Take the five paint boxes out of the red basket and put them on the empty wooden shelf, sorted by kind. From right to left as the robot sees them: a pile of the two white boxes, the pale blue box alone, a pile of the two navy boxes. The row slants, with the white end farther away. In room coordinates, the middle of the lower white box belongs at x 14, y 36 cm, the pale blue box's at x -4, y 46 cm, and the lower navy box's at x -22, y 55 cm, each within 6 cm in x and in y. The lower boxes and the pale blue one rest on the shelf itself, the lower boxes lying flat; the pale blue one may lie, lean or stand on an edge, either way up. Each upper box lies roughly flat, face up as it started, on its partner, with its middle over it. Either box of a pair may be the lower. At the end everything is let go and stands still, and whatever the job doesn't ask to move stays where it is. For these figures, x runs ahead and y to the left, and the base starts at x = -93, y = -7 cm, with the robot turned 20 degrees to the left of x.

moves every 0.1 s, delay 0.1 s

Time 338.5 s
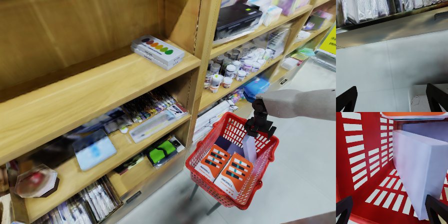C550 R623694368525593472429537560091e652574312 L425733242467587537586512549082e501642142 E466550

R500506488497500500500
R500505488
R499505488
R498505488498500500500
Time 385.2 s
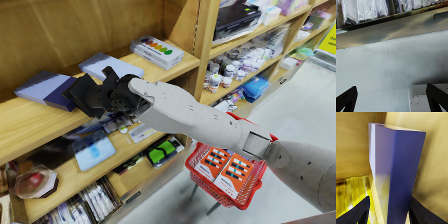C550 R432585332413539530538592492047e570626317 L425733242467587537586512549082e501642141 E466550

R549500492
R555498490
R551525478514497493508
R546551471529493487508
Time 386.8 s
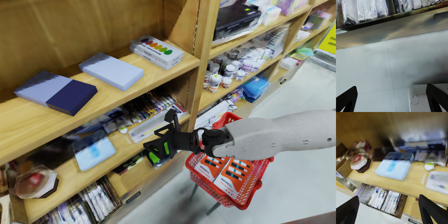C550 R487630327409535522534531589075e643588314 L425733242467587537586512549082e501642141 E466550

R591570541522469483506e537440489
R597567549520468483508e529448491
R601564554518469483506e520460493
R599556553516471482508e513471495
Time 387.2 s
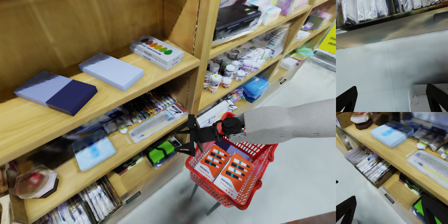C550 R514650339412547496499505600084e652573311 L425733242467587537586512549082e501642141 E466550

R596550551515474482505e507483497
R588541549513478482500
R580536541511480482500
R575530537512481481500
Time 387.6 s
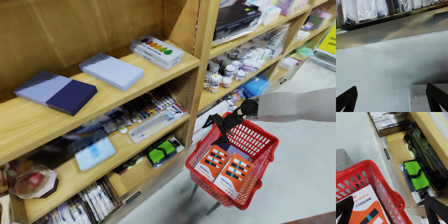C550 R552670356434571477462494592088e655567311 L425733242467587537586512549082e501642141 E466550

R574526539513481480500
R576523538513482478500
R577522537514483477500
R578520534515482476500
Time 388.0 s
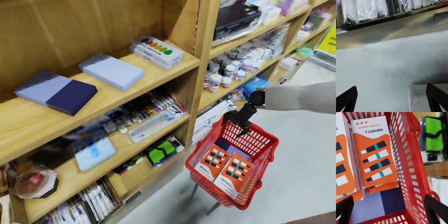C550 R584680371467592479436494576088e655566311 L425733242467587537586512549082e501642141 E466550

R578519532515482475500
R546510519508490486500
R514504505502498496500
hold
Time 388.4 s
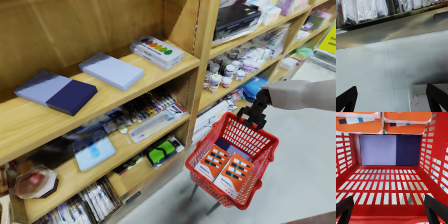C550 R604685379492599488423501564088e655566311 L425733242467587537586512549082e501642141 E466550

R498501499
hold
hold
R499522497496501496500
R499542494493501493500
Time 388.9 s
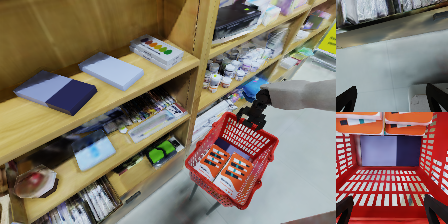C550 R605685378493599486424504564088e653569311 L425733242467587537586512549082e501642141 E466550

R493537495495500496500
R490540490494499496500
R496525495496500496500
R501532498496501494500
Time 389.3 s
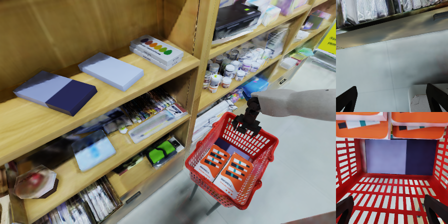C550 R604701376501598479425515564088e648581313 L425733242467587537586512549082e501642141 E466550

R496523497496500496500
R495533498495500495500
R494525496496500497500
R495534496496500495500
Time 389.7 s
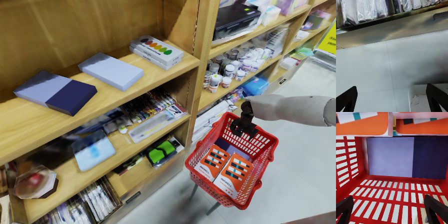C550 R604710376507596474427523564088e641590315 L425733242467587537586512549082e501642141 E466550

R495526494496499496500
R497533497496500495500
R493525496496500498500
R495532498496500496500
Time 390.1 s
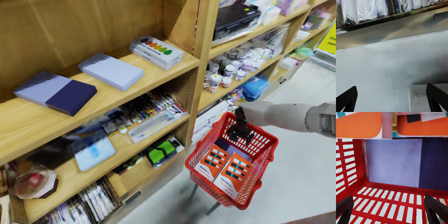C550 R604721374514594468429532563088e632600316 L425733242467587537586512549082e501642141 E466550

R494526496496499497500
R496536498498500498500
R494527497
R496532498
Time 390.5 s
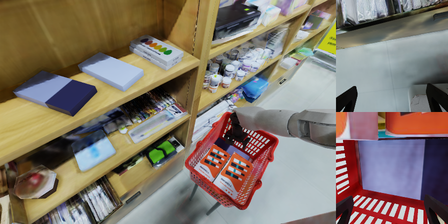C550 R604732373517592465430537561088e623609316 L425733242467587537586512549082e501642141 E466550

R496525499499500500500e476523496
R499521500e478520496
R494519497
R497517498
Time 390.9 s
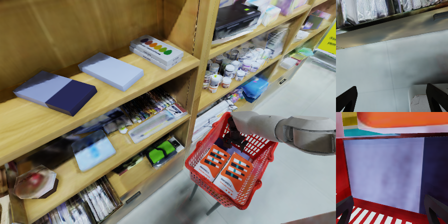C550 R603740373516592464430537561088e615616315 L425733242467587537586512549082e501642141 E466550

R500513500501499499500
R501507505502499499500
R503504507503499498500
R504504508504499498500
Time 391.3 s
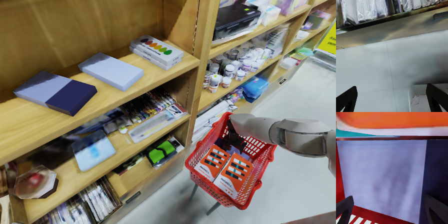C550 R604743373518591464429538559088e611618315 L425733242467587537586512549082e501642141 E466550

R505504510505500498500
R505503509504501499500
R504503508504501499500
R503499504503501499500
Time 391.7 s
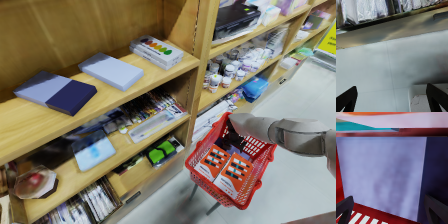C550 R605742375520592466429538559088e611618316 L425733242467587537586512549082e501642141 E466550

R501495502
R488496508507501509500
R480498513511501516500
R480504512512501518500
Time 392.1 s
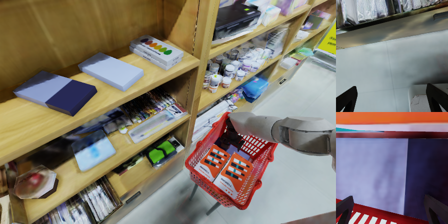C550 R597741379508597475425522563088e615616315 L425733242467587537586512549082e501642141 E466550

R482510509511501517500
R490513503507501511500
R497513498503500505500
R499514497
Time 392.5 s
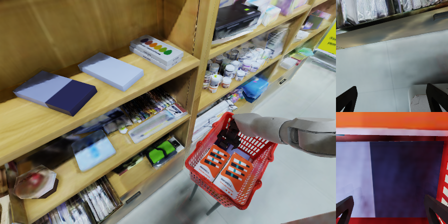C550 R593744383491599487425502566088e618615313 L425733242467587537586512549082e501642141 E466550

R500515497
R505512493
R508509489
R514505488498500496500
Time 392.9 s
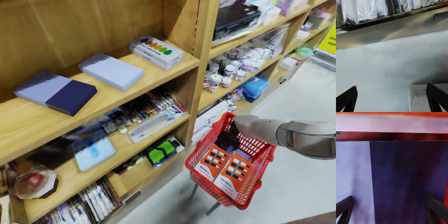C550 R593746382490599487424500565089e616617313 L425733242467587537586512549082e501642141 E466550

R519503484494500492500
R521502481492500490500
R522500482492499489500
R523500481490499487500
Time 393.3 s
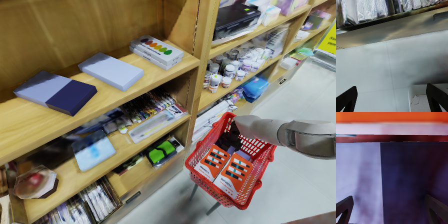C550 R597745378498598480425511565089e617617313 L425733242467587537586512549082e501642141 E466550

R524500480489499486500
R522500483490499486500
R520500483490499486500
R514501487493500491500
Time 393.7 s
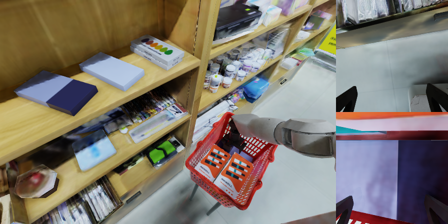C550 R604743374514593467429532562089e614617314 L425733242467587537586512549082e501642141 E466550

R507503491497500496500
R501500497498499498500
R496496501
R492492504502500502500
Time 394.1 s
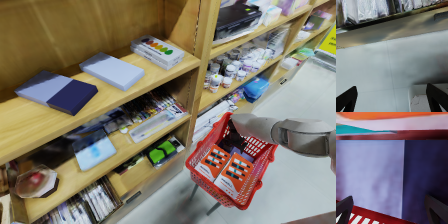C550 R605742372518591464430538561089e614617315 L425733242467587537586512549082e501642141 E466550

R489491506506500507500
R485496511511500513500
R489503515514501516500
R487511515511501513500
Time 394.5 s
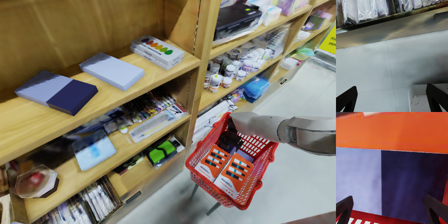C550 R595740379500598479425514565089e618615314 L425733242467587537586512549082e501642141 E466550

R482514516509500510500
R483511509505499506500
R487506499500499503500
R496502499
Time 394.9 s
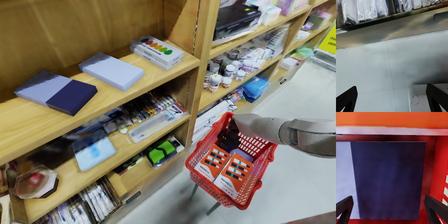C550 R591744382492599486424503565089e618615313 L425733242467587537586512549082e501642141 E466550

hold
hold
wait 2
R501505502
R501509503501500499500
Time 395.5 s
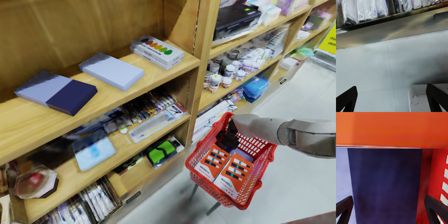C550 R592744382492599486425503566089e617616313 L425733242467587537586512549082e501642141 E466550

R501510502
R495511498499500499500
R497508496497500498500
R499505496497499498500
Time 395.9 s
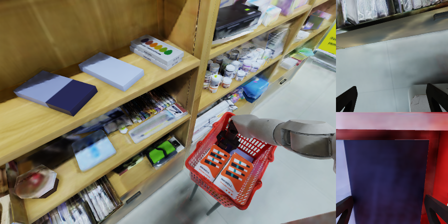C550 R593747383494599485425506566089e614618314 L425733242467587537586512549082e501642141 E466550

R503504494498499498500
R505504493498500497500
R509504490498500497500
R511503489
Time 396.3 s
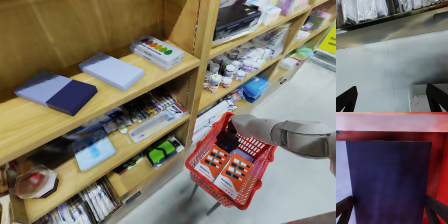C550 R594747382496598483425508565089e612618314 L425733242467587537586512549082e501642141 E466550

R508502492
R509502494
R507502497
R506502497
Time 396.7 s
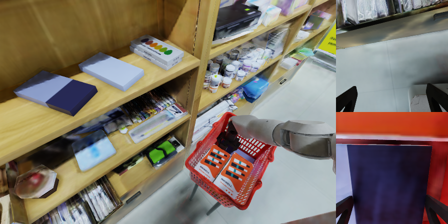C550 R594747381496598483424508565089e614618313 L425733242467587537586512549082e501642141 E466550

R505503497
R505503497
R505502497
R504502498
R504502498
R503502498
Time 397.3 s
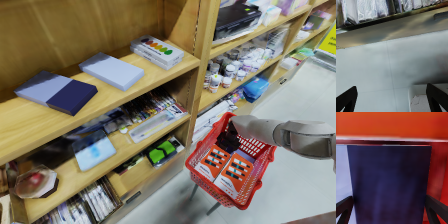C550 R594747381496598483425508565089e614618313 L425733242467587537586512549082e501642141 E466550

R502502498
R502502498
R502502499
R502502499
R502502499
R502502499
R501502499
R498502502499500499500
R495502504498500498500
R497502505
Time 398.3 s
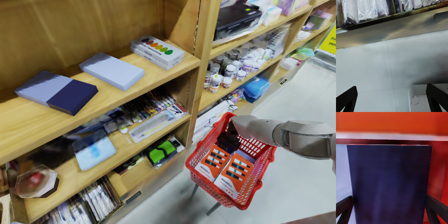C550 R594747381497598481425510565089e613619314 L425733242467587537586512549082e501642141 E466550

R497502504
R498501500
R502500498
R501501498
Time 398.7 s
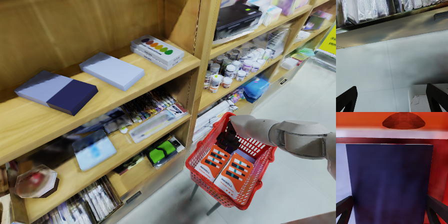C550 R594748380499598481425512565090e611619314 L425733242467587537586512549082e501642141 E466550

hold
hold
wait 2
R505497501501500498500
R508493502503499497500
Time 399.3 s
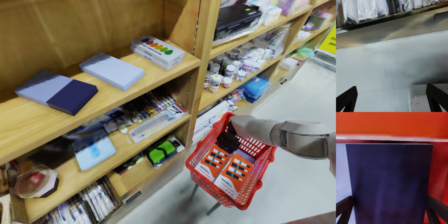C550 R594748380499598481425511565090e614618314 L425733242467587537586512549082e501642141 E466550

R511485503503499497500
R513480503502499498500
R514473502499500497500
R515468500498501495500
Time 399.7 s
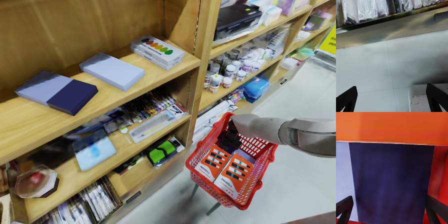C550 R595741380501599483424511564090e622613314 L425733242467587537586512549082e501642141 E466550

R518462496498500494500
R522459493498500495500
R528457489498500495500
R532458485498500494500
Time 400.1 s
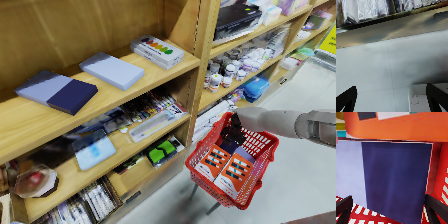C550 R598725378504598481425516564090e633602314 L425733242467587537586512549082e501642141 E466550

R535462481496500492500
R535464478495500490500
R537467474494499489500
R538469471494499489500
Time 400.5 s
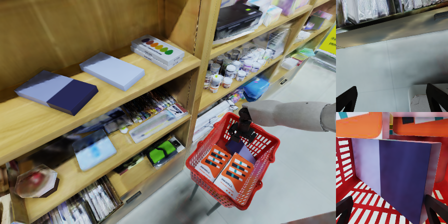C550 R606710372512597478426524563090e644588313 L425733242467587537586512549082e501642141 E466550

R541472468493499489500
R542476465492500489500
R541482465492500490500
R538489468493500491500
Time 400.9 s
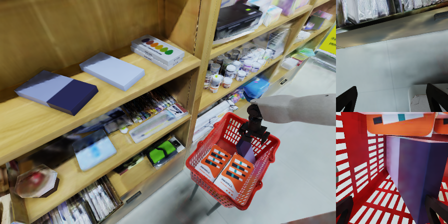C550 R618698363522593471429536561090e651576311 L425733242467587537586512549082e501642141 E466550

R531494473495500493500
R526498476497500495500
R521501478498500497500
R517502481
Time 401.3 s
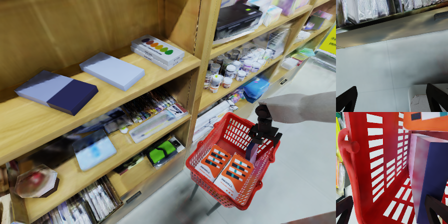C550 R627693357528590468431543559089e655569309 L425733242467587537586512549082e501642141 E466550

R513502485
R507502488
R502503491
R499503493
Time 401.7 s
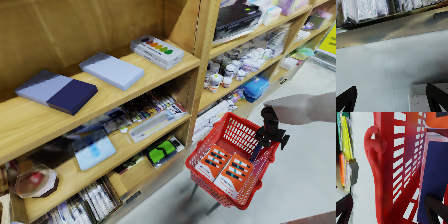C550 R633692352531589466433546558089e657565308 L425733242467587537586512549082e501642141 E466550

R499503495
R499503496
R498503497
R495503499501500503500
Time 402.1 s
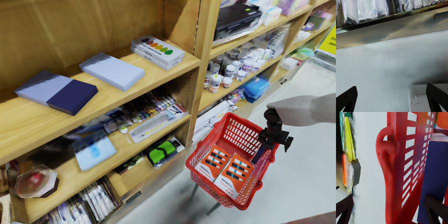C550 R636691350532588465433547558089e658563308 L425733242467587537586512549082e501642141 E466550

R492503501501500503500
R490504502502501503500
R490504502502501503500
R500500500500500500500
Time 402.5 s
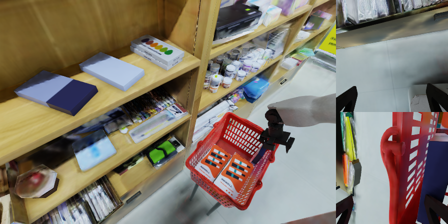C550 R636691349532588465433547558089e658562308 L425733242467587537586512549082e501642141 E466550

hold
R497501502
R492502504502500503500
R492502504502500503500
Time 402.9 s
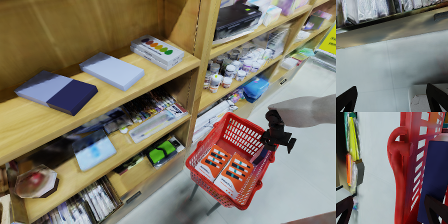C550 R638691348534587464434549557089e658562307 L425733242467587537586512549082e501642141 E466550

R493502504
R495501503
R496501502
R497501501
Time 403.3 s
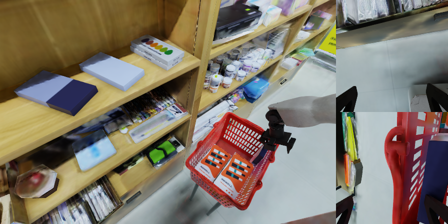C550 R637691349533588465434548557089e658562307 L425733242467587537586512549082e501642141 E466550

R498501500
hold
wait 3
R499497499500501502500
R499493498499501504500
